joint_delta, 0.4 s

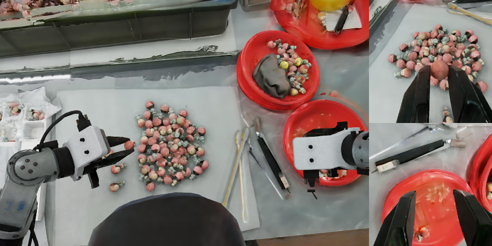R joints 27 -74 -37 -37 8 20 70, 187 -253 105, 28 23 -93, 96 -12 26, 36. L joints -24 60 -7 -26 -32 34 -57, 246 79 104, 20 -83 -52, -98 -20 -6, 16. Camera 98 -4 675, 29 -5 -95, -17 -99 0

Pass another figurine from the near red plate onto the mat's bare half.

R520503505510483522502501 L548520533551511451467484
